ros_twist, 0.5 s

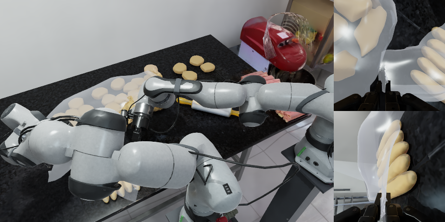R 371 405 58, -68 62 -38, 38 -15 -91, 10. L 463 634 66, -14 -41 -90, -81 -47 34, 9. Camera -327 629 1057, 61 -34 -72, -49 -87 0

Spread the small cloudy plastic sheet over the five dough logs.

right_twist: {linear: {x: 0.000, y: 0.001, z: 0.001}, angular: {x: 0.00, y: 0.01, z: -0.01}}
right_gripper: {position: 0.000}
left_twist: {linear: {x: 0.000, y: 0.009, z: 0.000}, angular: {x: -0.07, y: -0.10, z: -0.01}}
left_gripper: {position: 0.000}
